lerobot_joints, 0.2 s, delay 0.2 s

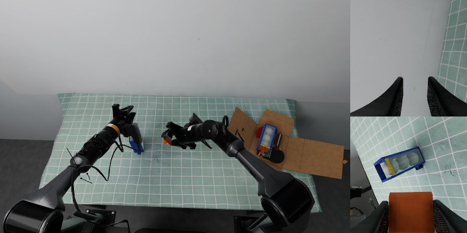R joints 34 95 -73 42 44 34, 297 26 208, 15 68 -72, -31 -66 -69, 45. L joints -10 83 -43 37 -14 37, 403 183 230, 87 -33 -36, -43 -17 -89, 26. Camera -7 -4 911, 50 1 -87, 3 -100 0
{"right_j1.pos": 34.3, "right_j2.pos": 95.0, "right_j3.pos": -73.2, "right_j4.pos": 41.8, "right_j5.pos": 44.2, "right_j6.pos": 34.4, "right_grip.pos": 45, "left_j1.pos": -9.9, "left_j2.pos": 82.9, "left_j3.pos": -43.1, "left_j4.pos": 37.5, "left_j5.pos": -13.7, "left_j6.pos": 36.8, "left_grip.pos": 26}

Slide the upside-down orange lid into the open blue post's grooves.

{"right_j1.pos": 25.4, "right_j2.pos": 95.3, "right_j3.pos": -74.7, "right_j4.pos": 65.3, "right_j5.pos": 51.7, "right_j6.pos": 20.8, "right_grip.pos": 0, "left_j1.pos": -5.8, "left_j2.pos": 79.8, "left_j3.pos": -36.8, "left_j4.pos": 57.9, "left_j5.pos": -37.7, "left_j6.pos": 21.2, "left_grip.pos": 26}
